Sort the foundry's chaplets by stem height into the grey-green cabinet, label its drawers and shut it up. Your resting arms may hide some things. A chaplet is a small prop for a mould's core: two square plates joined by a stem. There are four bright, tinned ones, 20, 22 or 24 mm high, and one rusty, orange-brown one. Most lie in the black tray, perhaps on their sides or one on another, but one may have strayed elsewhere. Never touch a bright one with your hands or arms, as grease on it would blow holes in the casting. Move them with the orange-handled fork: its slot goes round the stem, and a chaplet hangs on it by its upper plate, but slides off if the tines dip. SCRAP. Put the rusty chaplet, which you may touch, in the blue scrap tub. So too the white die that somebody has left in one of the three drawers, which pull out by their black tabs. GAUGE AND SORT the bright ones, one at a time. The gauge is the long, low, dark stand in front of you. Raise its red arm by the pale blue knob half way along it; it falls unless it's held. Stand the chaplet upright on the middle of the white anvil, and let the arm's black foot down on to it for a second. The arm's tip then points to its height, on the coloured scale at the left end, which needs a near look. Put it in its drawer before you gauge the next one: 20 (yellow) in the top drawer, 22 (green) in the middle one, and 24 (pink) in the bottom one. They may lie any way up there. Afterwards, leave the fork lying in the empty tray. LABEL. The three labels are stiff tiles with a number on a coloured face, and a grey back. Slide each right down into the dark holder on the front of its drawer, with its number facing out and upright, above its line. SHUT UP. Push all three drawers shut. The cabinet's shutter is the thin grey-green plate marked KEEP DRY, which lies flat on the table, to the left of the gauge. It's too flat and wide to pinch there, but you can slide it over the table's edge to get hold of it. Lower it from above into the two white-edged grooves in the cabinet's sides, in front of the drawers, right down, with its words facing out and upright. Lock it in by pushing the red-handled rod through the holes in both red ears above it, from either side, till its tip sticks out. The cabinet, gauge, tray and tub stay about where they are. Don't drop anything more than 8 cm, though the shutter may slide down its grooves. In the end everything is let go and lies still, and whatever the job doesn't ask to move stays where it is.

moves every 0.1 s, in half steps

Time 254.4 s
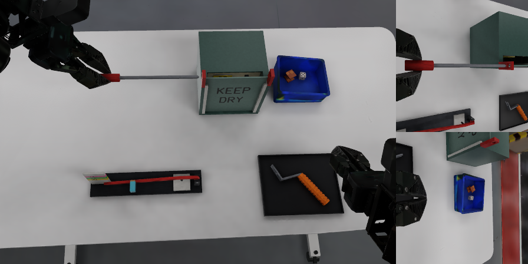C568 R581678313497565576600500504000e635590212 L458670348551586502504500400017e405605264

L516500502
L518498502
L518498502
L516498500
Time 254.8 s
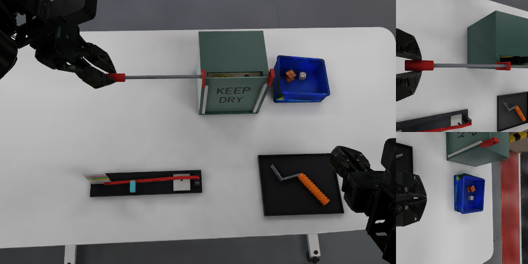C568 R581678313497565576600500504000e635590212 L461671348551586502504500400017e406605264

L512498501
L506498501
hold
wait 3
L516498500
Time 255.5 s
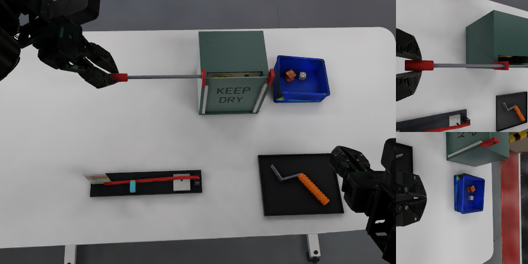C568 R581678313497565576600500504000e635590212 L462671348551586502504500400017e407605265

L528498501500498502490
L555496502
L569498502
L548500500
